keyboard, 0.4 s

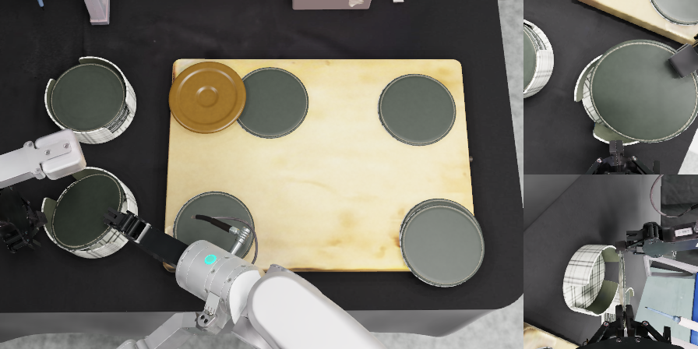R -189 782 181, -77 45 46, -38 -89 23, 3. L -302 829 193, 24 96 10, 40 0 -92, 0. Camera 873, -2 96 29, 100 2 0

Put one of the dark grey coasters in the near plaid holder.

R> f3 w1 x3
